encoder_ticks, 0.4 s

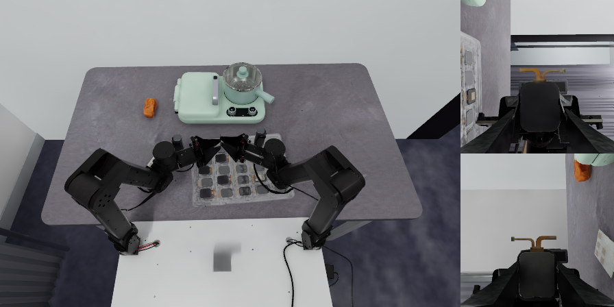R joints 32 98 29 70 -32 90, 304 -11 173, 44 90 0, -1 1 -100, 34. L joints -31 96 27 70 34 -88, 291 9 173, 41 -91 -1, 1 -1 100, 44. Camera -145 -11 916, 48 -3 -88, -3 -100 2
2411,3160,2373,2845,1679,3072,34,1692,3141,2353,2841,2433,1042,44

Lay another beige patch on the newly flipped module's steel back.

2376,3153,2373,2805,1591,2979,27,1786,3041,2311,2699,2531,1151,46
